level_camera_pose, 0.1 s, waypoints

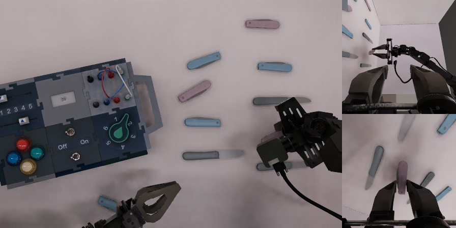R 358 793 26, 0 100 1, -47 -1 88, 22. L 76 650 -82, 85 0 53, 0 -100 0, 44. Camera 844, 11 99 9, 99 -11 0
R589698257500600501453499588022 L519663230585500553500400500044

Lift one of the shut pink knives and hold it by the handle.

R579681253500600501454499589000 L519663230584499554499400500044
